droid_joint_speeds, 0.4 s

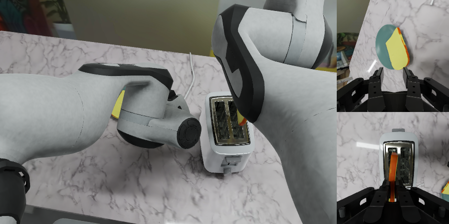R joints 1 -8 -2 -122 1 113 123, 507 -226 324, -1 3 -100, -17 98 3, 7. L joints -5 7 -25 -139 74 130 -88, 500 81 152, 51 51 -69, -49 -49 -72, 36. Camera 67 -81 931, 49 7 -87, 15 -99 0

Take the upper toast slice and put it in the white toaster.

[0.00, 0.04, 0.00, -0.07, 0.01, 0.10, -0.09, 1.00, -0.19, 0.47, 0.05, 0.11, 0.56, -0.50, -0.62, 0.58]
